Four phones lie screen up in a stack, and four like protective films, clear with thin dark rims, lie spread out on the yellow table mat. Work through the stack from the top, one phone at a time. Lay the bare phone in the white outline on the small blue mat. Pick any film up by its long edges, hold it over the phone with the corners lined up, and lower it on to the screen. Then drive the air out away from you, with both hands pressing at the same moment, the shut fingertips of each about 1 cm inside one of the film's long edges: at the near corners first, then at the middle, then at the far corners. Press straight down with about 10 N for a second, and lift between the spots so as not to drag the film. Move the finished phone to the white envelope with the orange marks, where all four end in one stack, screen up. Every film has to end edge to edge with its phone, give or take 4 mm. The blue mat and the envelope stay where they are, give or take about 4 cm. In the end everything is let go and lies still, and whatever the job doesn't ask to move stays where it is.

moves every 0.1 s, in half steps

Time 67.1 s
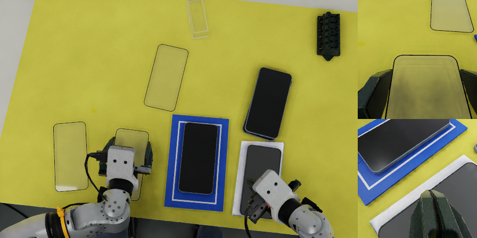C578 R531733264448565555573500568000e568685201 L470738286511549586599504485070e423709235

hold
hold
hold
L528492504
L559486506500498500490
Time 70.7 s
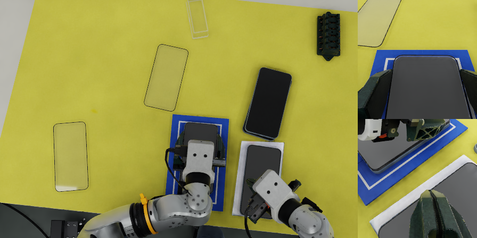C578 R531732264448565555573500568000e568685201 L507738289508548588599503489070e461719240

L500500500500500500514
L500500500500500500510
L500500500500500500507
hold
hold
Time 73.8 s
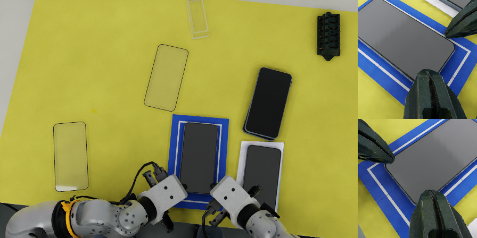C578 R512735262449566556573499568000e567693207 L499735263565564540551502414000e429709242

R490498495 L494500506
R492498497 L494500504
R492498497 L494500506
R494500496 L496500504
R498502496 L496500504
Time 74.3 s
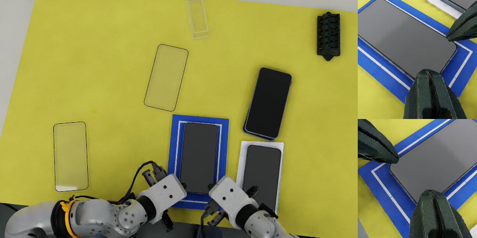C578 R511734261448565555573500569000e567693207 L498735263565564541552503414000e429709242

hold
hold
hold
hold
R498506498 L502510500
R498512498500498502500 L502518498
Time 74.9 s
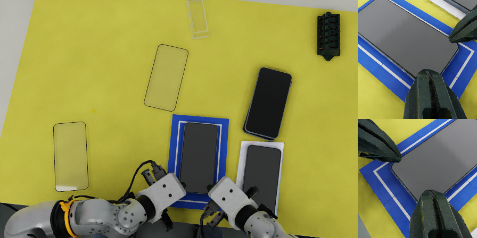C578 R510735261447565555572501569000e567694207 L498736264564565541552502415000e428709242

R500512500 L502516498
R504514500 L500512496
R506514498 L500512496
R506518496 L498516494
R508518495 L496518494
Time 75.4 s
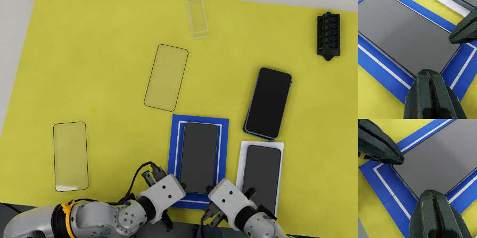C578 R510736260445563555572501570000e566695206 L498738263565563541553501415000e428710240

R510524493 L493522490
R510522493 L493520490498502506500
R510520493496502494500 L493520490497502508500
R509518491494502494500 L493520490497502508500
R509518491494502494500 L493518490497502508500
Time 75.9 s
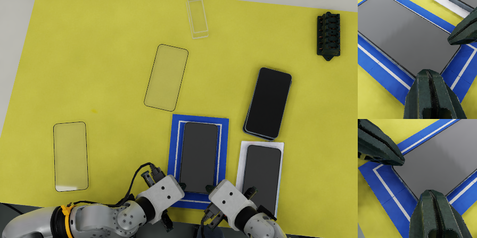C578 R510736261445561557571500570000e566695205 L498738264566562543553502415000e427710239

R509520491494502494500 L493518490496502506500
R509520491494502494500 L493518490497502508500
R509520491492502495500 L493518490497502508500
R509520491492502495500 L493520490495502508500
R509520491492502495500 L493518490496504506500
R509520491492502495500 L493518490496502506500
R509520491492502495500 L493518490497502508500
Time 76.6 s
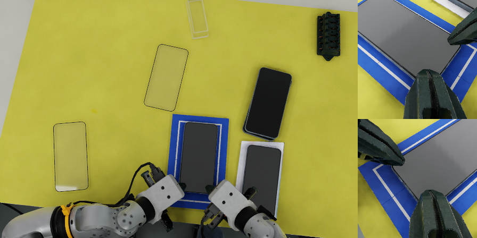C578 R510737261445561557571499570000e566695205 L498738264566562543553501415000e427710239

R509520491492502495500 L493520490497502508500
R509520491492502495500 L493520488497504508500
R509520491492502495500 L493518490497504508500
R509520491492502495500 L493518490497502508500
R508502497492502495500 L498502494495502508500
R504484504492502495500 L500484500496502506500
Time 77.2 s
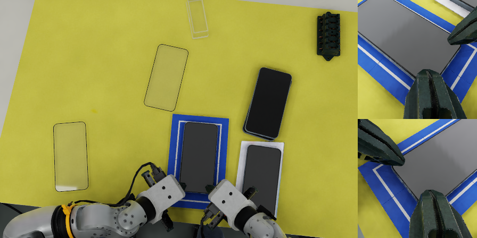C578 R510736261446562556572500570000e566695206 L498738264565563542553502415000e428710241

R506480526492502497500 L502480524496502506500
R506478550 L506476548
R507488564 L507490562
R512504557 L504502558
R513512545496502496500 L504504552
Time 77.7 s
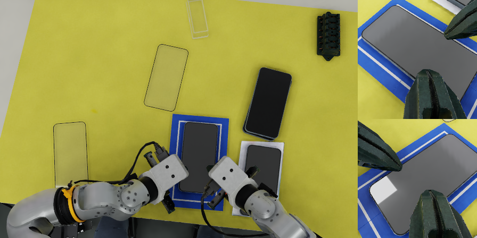C578 R511733271446563556572500570000e566697215 L499736273564566540551502414000e430707247

R511512537 L503500546
R510516527 L502506532
R509520519 L502512522
R509514511 L503508514
R507508510 L502510504
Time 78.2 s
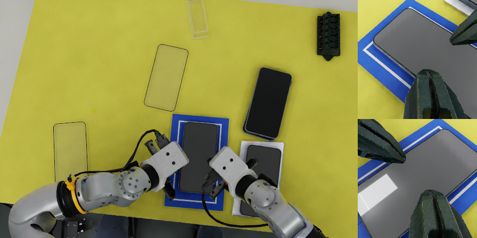C578 R511736275446565554572501570000e564699218 L499738278564565540552501415000e431706248

R506508506 L500510498
R508512501 L498514496
R510516497 L495518492
R512520495 L493522490
R512520495 L493522490
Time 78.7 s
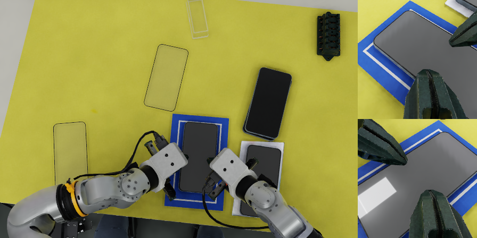C578 R511736275445562556571500570000e564699217 L500738279566562542553502415000e430707247

R510518497494502496500 L493520490496502506500
R510518495494504496500 L493520490496502506500
R510518495494504496500 L493520490494502506500
R510516495494504496500 L493520490494502506500
R510518495494502494500 L493520490495502508500
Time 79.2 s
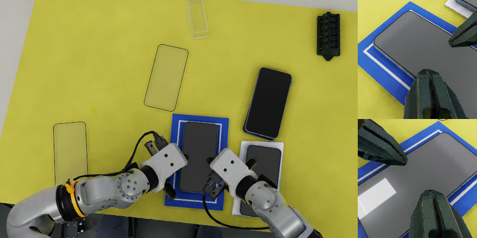C578 R511736275445561556571500570000e564700217 L500738279566562543553502415000e430707247

R510518495494502494500 L493520488495502508500
R510518495494502494500 L493520490495502508500
R510516497494502496500 L493520490497502508500
R510516497494504496500 L493520490497502508500
R510516497494504494500 L493520490496502506500
R510518495494502494500 L493520490494502506500
R510518495494502494500 L493520490494502506500
R510518495494504494500 L493520488495502508500
